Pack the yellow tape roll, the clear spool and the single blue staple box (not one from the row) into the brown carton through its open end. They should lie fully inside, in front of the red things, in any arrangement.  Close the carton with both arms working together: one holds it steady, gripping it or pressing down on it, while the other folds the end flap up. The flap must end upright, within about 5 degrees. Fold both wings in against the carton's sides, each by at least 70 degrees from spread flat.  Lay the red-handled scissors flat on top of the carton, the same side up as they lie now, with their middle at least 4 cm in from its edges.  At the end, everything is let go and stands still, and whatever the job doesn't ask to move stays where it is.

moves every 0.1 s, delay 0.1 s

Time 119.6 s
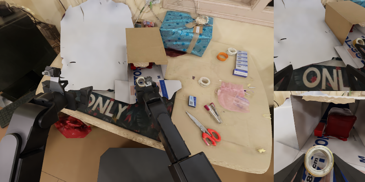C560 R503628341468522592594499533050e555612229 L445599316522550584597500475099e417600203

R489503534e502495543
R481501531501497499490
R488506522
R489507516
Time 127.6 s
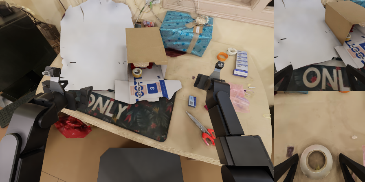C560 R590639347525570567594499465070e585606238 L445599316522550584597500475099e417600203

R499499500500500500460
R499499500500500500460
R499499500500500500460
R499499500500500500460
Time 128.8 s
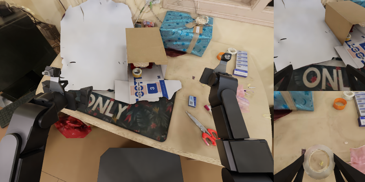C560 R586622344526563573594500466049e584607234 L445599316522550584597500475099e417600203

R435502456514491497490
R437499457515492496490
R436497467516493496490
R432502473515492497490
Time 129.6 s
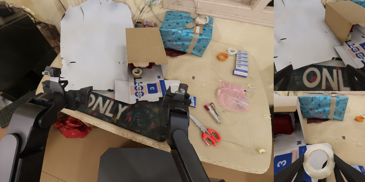C560 R539623327519527595598500481049e559611212 L445599316522550584597500475099e417600203

R451514528503497498490e485503543
R464515528501496498490
R483513528
R491511529e503498537
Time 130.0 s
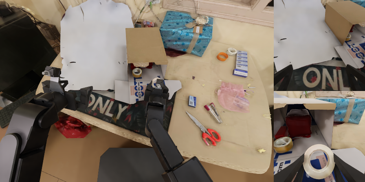C560 R522626338516521596599500484049e551612227 L445599316522550584597500475099e417600203

R501507531e512498539
R502502533501497497490
R509506531500499497490
R511509530499500497490
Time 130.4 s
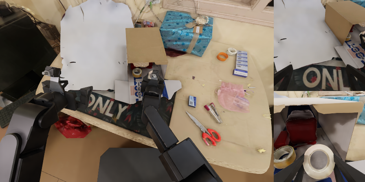C560 R519627350515521597599502484049e551611240 L445599316522550584597500475099e417600203

R512508525e513494529
R510505519e514494525
R507503509500498496490
R506505502
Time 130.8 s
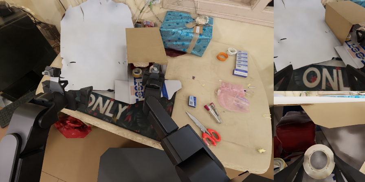C560 R522628359516522596599502484049e552609249 L445599316522550584597500475099e417600203

R504504499
R504504499
R505504499
R504503499
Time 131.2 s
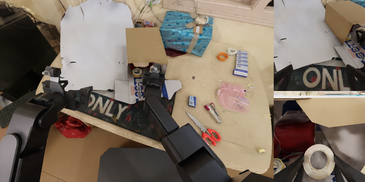C560 R522629359515522596599501484049e553609250 L445599316522550584597500475099e417600203

R503501499
hold
hold
R500500500500500500514
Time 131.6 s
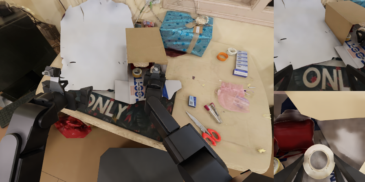C560 R523629359515522596599500484049e554609250 L445599316522550584597500475099e417600203

R500500500500500500511
R500500500499500500509
hold
hold
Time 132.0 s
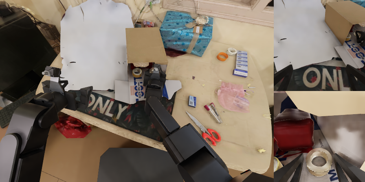C560 R523630359515523596599500484057e554609250 L445599316522550584597500475099e417600203

R500498500
R500498500
R499497494
R498497488
R495495471
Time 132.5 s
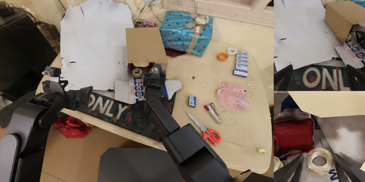C560 R523629359515522596599500484057e555609249 L445599316522550584597500475099e417600203

R493497456
R496496449e513505463
R502492452e518503466
R521485463499500501500
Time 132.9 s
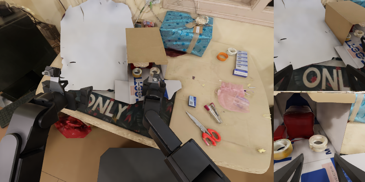C560 R521629343516523596599499484057e557611238 L445599316522550584597500475099e417600203

R537483469496502502500
R552479471496503502500
R561476471496503502500
R565476467492505503500
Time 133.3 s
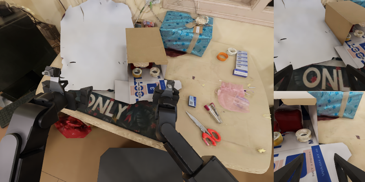C560 R535625331516531594599499483057e571610227 L445599316522550584597500475099e417600203

R562476463489505503500
R548475462487506505507
R539478462483507505507
R525484474487506504507
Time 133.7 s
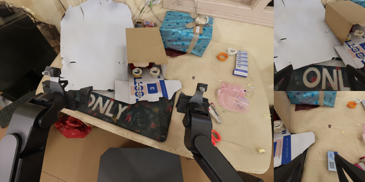C560 R557621315521553582597499476061e588605216 L445599316522550584597500475099e417600203

R518491486493504503500
R513511496496503502500
R511525501
R509528503
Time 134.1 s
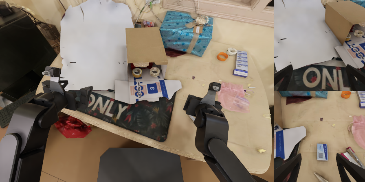C560 R562620312521560577596502472066e592603214 L445599316522550584597500475099e417600203

R508525501497501498500
R505513500
R504506499
R503501499
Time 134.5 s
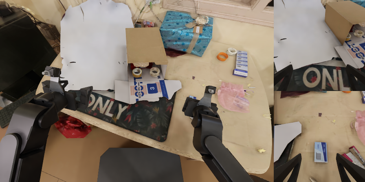C560 R564627313522561576596499472066e592603214 L445599316522550584597500475099e417600203

R503501499
R503501499
R503501499
R501501498
R500501498
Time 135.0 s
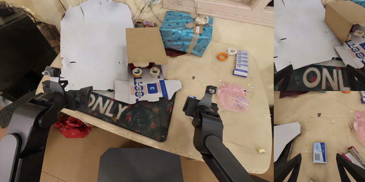C560 R565627313523561576596499472066e592603214 L445599316522550584597500475099e417600203

hold
hold
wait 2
R501504500
R501508501
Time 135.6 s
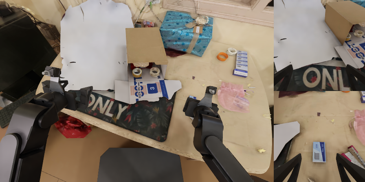C560 R565627313523561576596499472066e592603213 L445599316522550584597500475099e417600203

R502515502500500501500
R502519503
R503519503
R500518504
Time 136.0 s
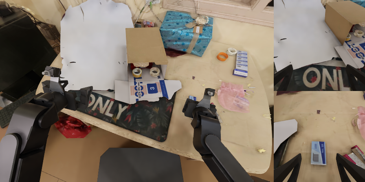C560 R566633314522561576596500472066e592603213 L445599316522550584597500475099e417600203

R499514505
R498510505
R499503505
R497499505
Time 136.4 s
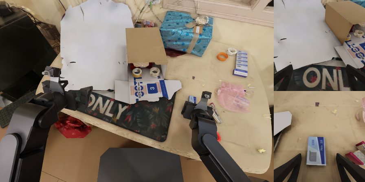C560 R567639314523562575596499472066e591603213 L445599316522550584597500475099e417600203

R497497505
R497497505
R497497505
R497497505
R497497504
R498497503
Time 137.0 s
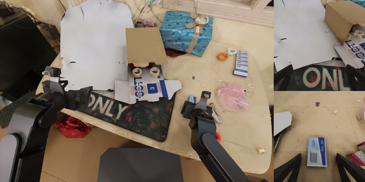C560 R567639314523562575596500472066e591603213 L445599316522550584597500475099e417600203

R499498502
R499498501
hold
hold
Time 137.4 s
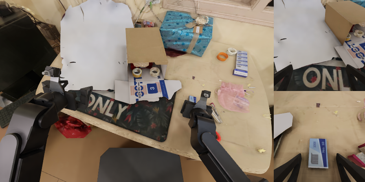C560 R566639315522561576596500472066e591604214 L445599316522550584597500475099e417600203

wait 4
R500499500500500500460
R500499500500500500460
R500499500500500500460
R500499500500500500468
